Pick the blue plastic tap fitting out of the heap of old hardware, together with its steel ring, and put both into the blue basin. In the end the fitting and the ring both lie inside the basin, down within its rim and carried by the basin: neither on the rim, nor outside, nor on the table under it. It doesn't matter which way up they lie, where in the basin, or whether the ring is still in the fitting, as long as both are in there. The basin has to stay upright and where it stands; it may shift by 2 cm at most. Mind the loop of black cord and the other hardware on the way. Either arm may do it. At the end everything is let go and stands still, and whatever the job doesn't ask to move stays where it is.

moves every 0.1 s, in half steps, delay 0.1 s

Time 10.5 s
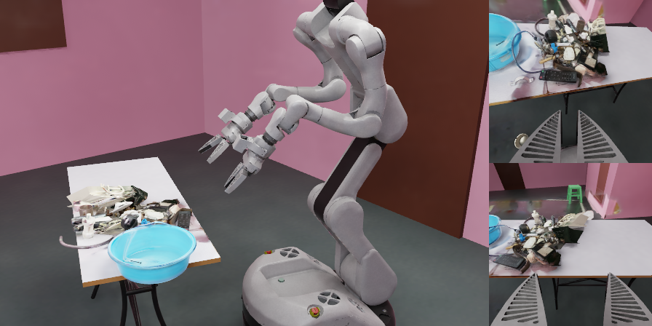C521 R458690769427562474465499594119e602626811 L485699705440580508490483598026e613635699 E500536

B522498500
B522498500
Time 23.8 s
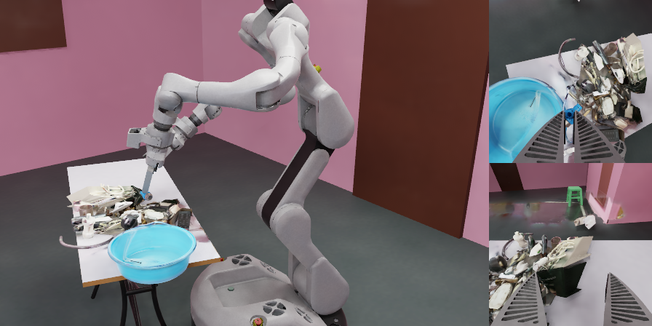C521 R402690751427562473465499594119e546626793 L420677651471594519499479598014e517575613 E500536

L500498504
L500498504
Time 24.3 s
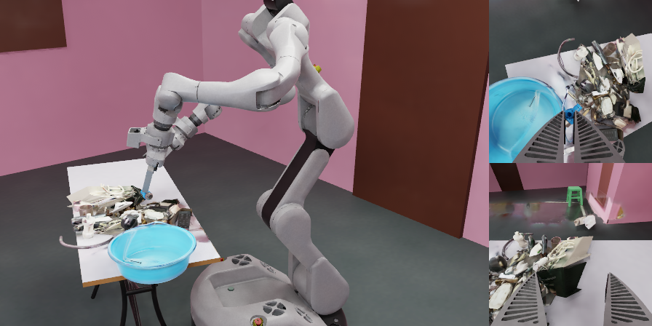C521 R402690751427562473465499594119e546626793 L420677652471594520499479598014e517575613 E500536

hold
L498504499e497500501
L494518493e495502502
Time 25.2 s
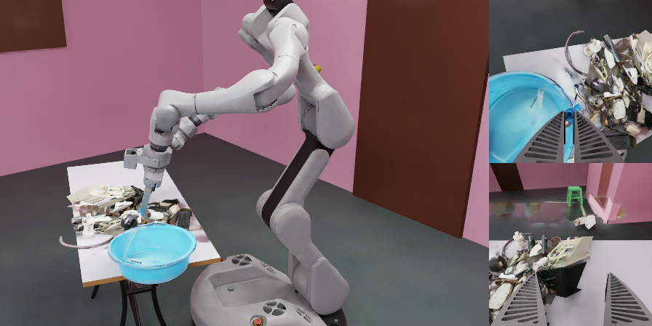C521 R402690751427562473465499594119e546626793 L418694645472593523495475597014e512576615 E500536

L498570435498502499490e472506513
L506566432496506499490e471506515
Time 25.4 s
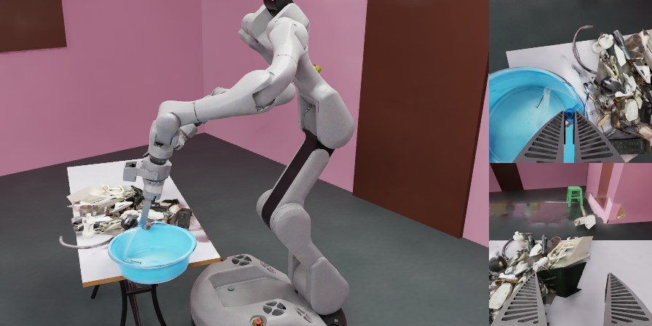C521 R402690751427562473465499594119e546626793 L419702639473594523495475597014e510577616 E500536

L515558435496510499490e474504514
L523548438494510498490e479502511
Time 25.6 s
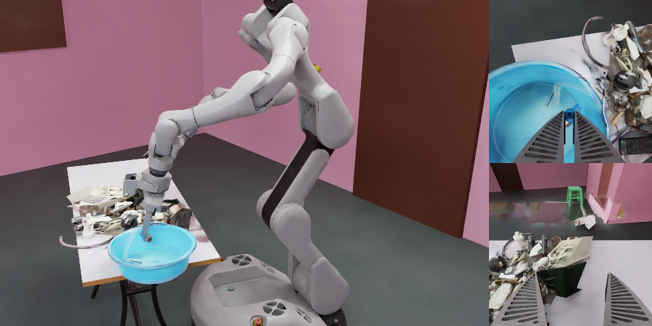C521 R402690751427562473465499594119e546626793 L421709632475594523497476597014e507577618 E500536

L526538441495510496490e481502510
L524528451497512497490e484502509
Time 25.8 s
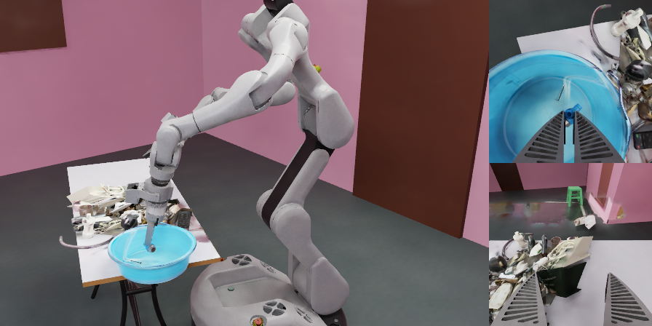C521 R402690751427562473465499594119e546626793 L425714626478595522501477597014e505578619 E500536

L520520463497510497490e487502506
L508510477496506499490e492500504
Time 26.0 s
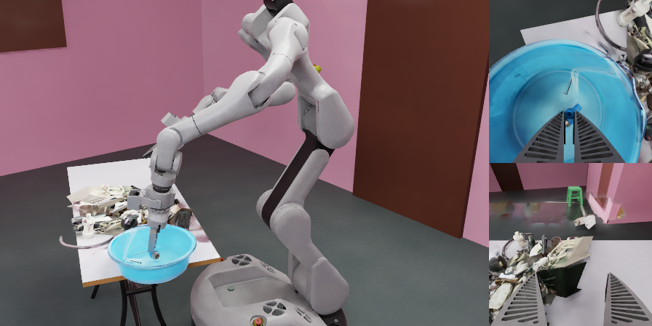C521 R402690751427562473465499594119e546626793 L429717621481596523505478597014e503578620 E500536

L499504491e497498501
L495500496
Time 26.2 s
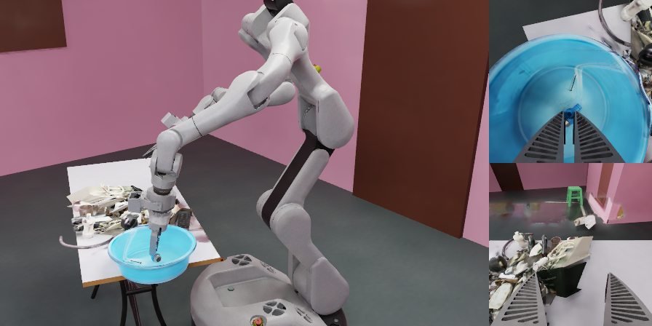C521 R402690751427562473465499594119e546626793 L429718620482596522505479598014e503578620 E500536

L494500498
L496500499
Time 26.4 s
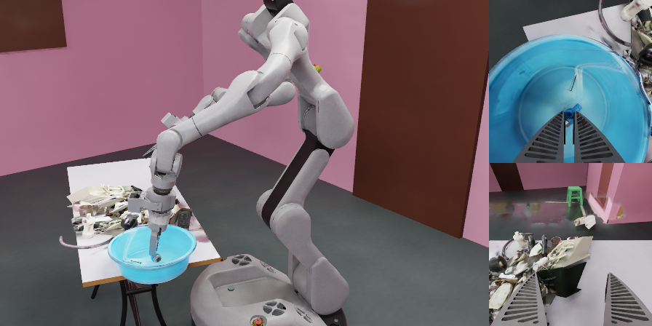C521 R402690751427562473465499594119e546626793 L429718620481596522505479598014e503578620 E500536

L496500499
L496500499
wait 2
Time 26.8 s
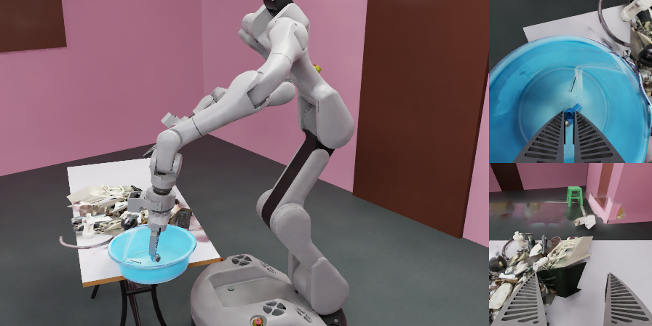C521 R402690751427562473465499594119e546626793 L429718620481596522506479598014e503578620 E500536

hold
L501512498
L501524498
L501524503
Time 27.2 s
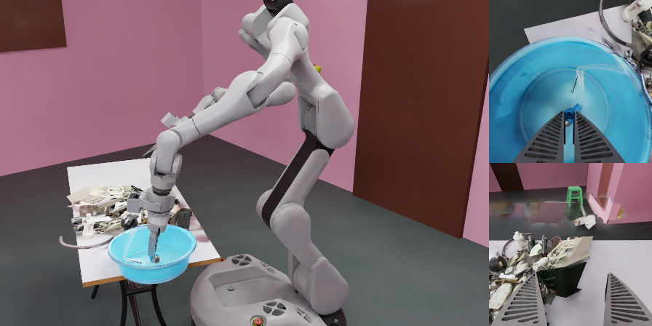C521 R402690751427562473465499594119e546626793 L428719619481596521506480598014e502578621 E500536

L502518505
L502508505502500501522
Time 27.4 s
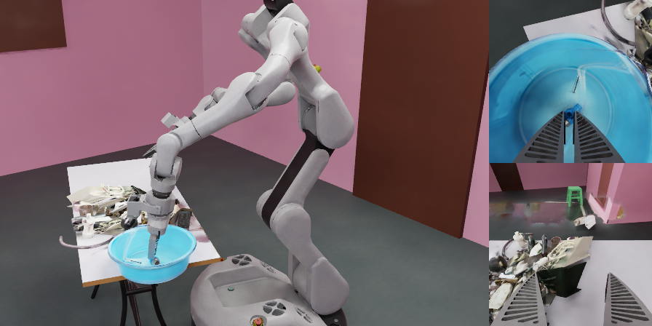C521 R402690751427562473465499594119e546626793 L428721619481596521506480598014e501580622 E500536

L505504504502500501522
L505504504501500498518
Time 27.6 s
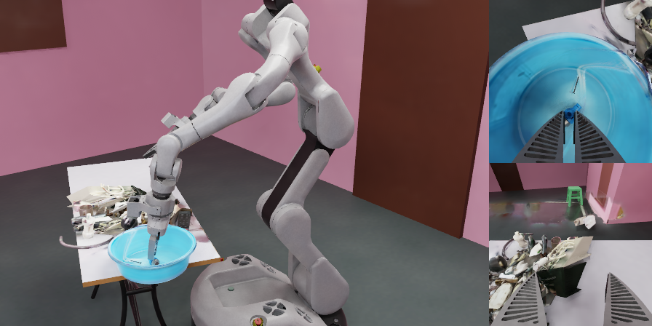C521 R402690751427562473465499594119e546626793 L428721619480596521506479598024e501580622 E500536

L503502503
L503502503
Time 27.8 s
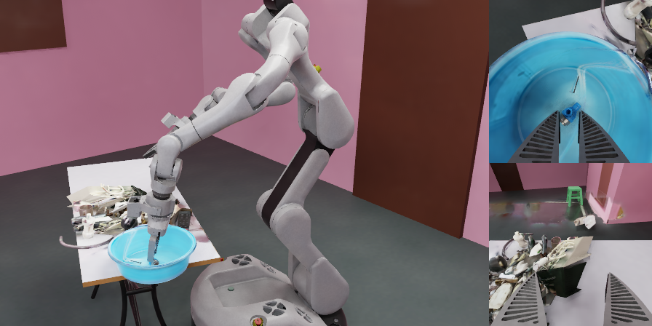C521 R402690751427562473465499594119e546626793 L428721620480596522506479598033e501580622 E500536

L504500500
hold
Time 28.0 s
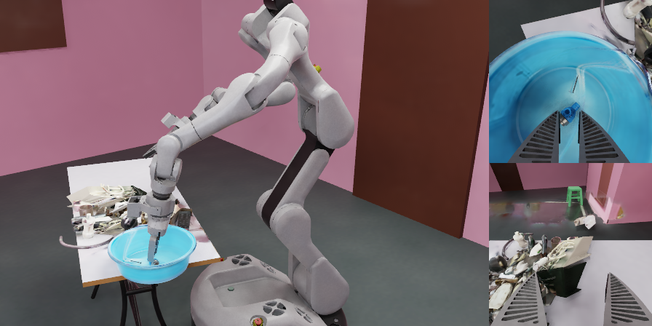C521 R402690751427562473465499594119e546626793 L428722620481596522506479598034e501580622 E500536

L507476494500500500511
L510452489500500500511
L515416478500496504534
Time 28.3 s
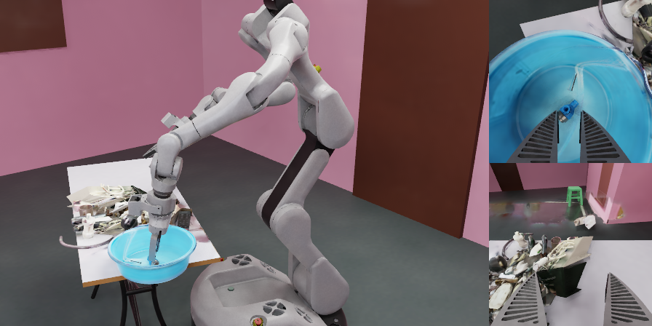C521 R402690751427562473465499594119e546626793 L430719620481596522507479598040e503578620 E500536

L519394473501496509529
L526386465498496510527
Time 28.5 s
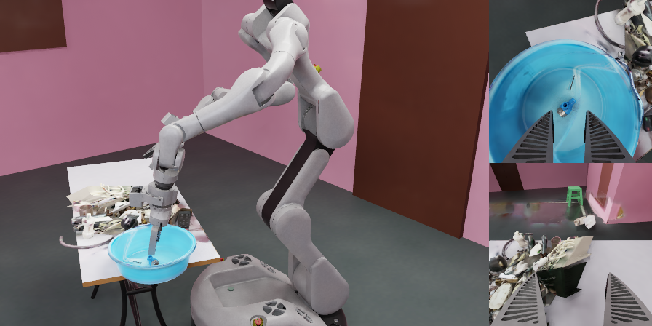C521 R402690751427562473465499594119e546626793 L431710619479595523507478597063e509573616 E500536

L526386465498496510515
L515432476500498506508
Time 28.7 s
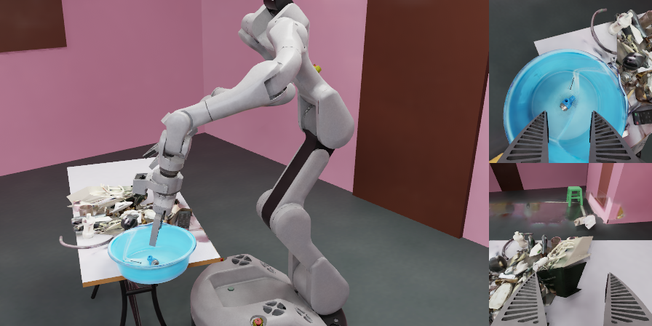C521 R402690751427562473465499594119e546626793 L434696615475594522507479597082e519566611 E500536

L506476485
hold
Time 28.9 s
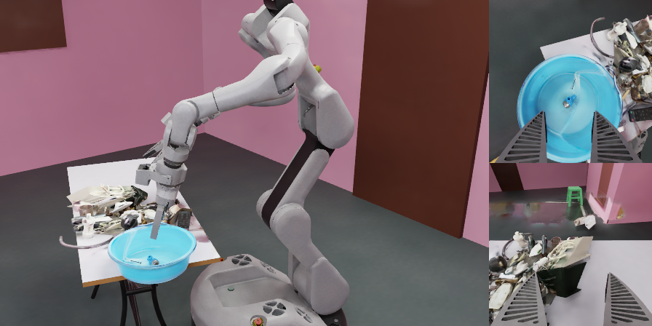C521 R402690751427562473465499594119e546626793 L434693614474594522506479598083e522564610 E500536

hold
hold
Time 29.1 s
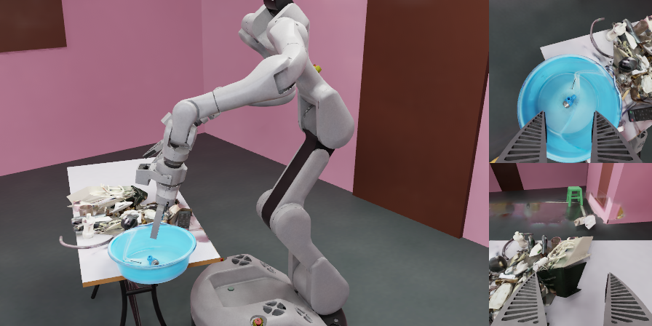C521 R402690751427562473465499594119e546626793 L434693613474594522506479598083e522564610 E500536

hold
hold
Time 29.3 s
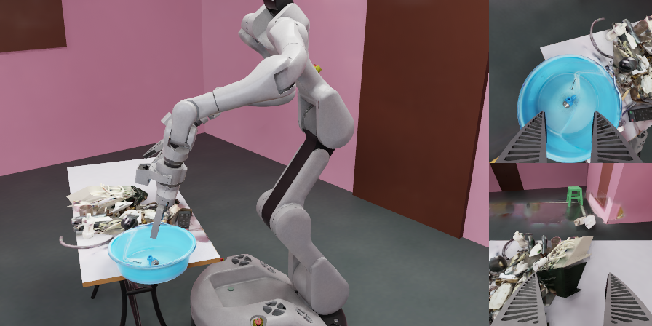C521 R402690751427562473465499594119e546626793 L434693613474594522506479598083e523564610 E500536

hold
hold
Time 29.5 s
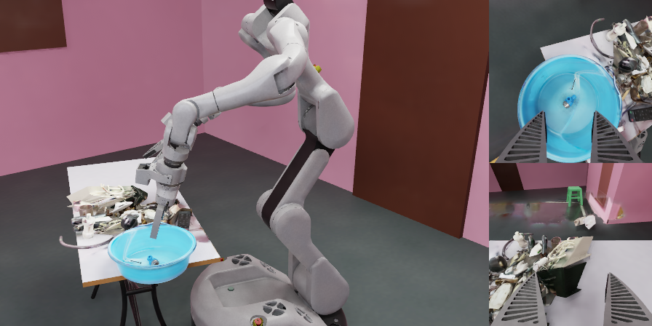C521 R402690751427562473465499594119e546626793 L434693613474594522506479598083e523564610 E500536

hold
hold
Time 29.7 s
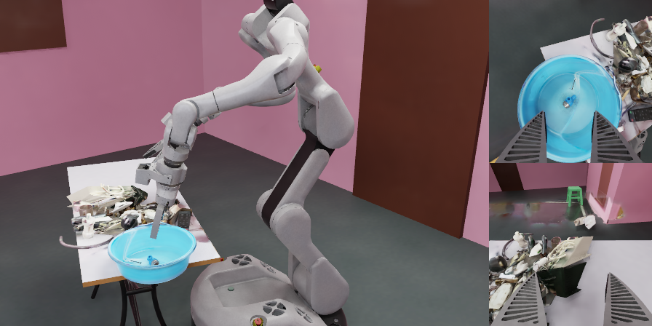C521 R402690751427562473465499594119e546626793 L434693613474594522506479598083e523564610 E500536

hold
hold
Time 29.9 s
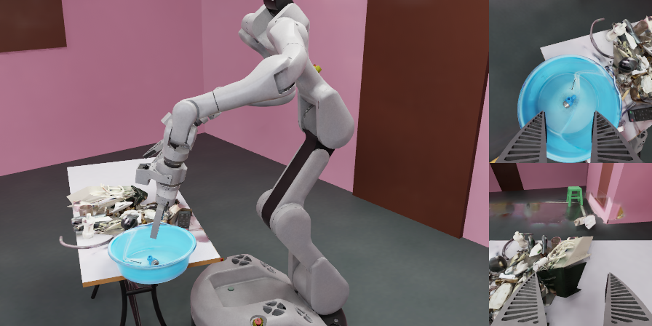C521 R402690751427562473465499594119e546626793 L434693613474594522506479598083e523564610 E500536

hold
hold
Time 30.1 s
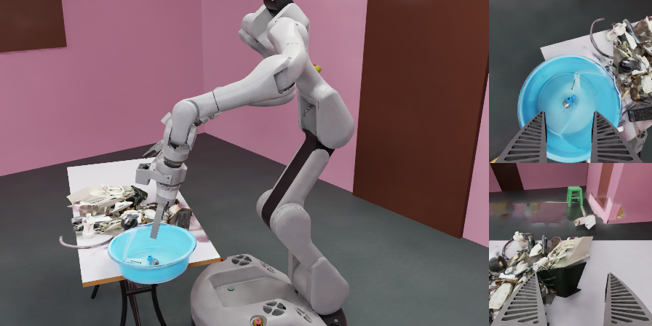C521 R402690751427562473465499594119e546626793 L434693613474594522506479598083e523564610 E500536

done
